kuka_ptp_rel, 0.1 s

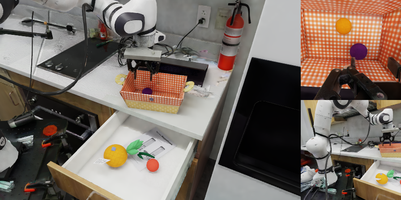R joints 7 22 19 -102 -7 122 -51, 581 266 299, -3 2 -100, -98 19 3, 66. Camera 555 -570 836, 5 78 -62, 100 -7 0

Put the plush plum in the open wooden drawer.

PTP_REL {A1 0.02, A2 1.10, A3 -0.12, A4 -0.43, A5 -0.41, A6 1.43, A7 0.43}
GRIP(66.2)
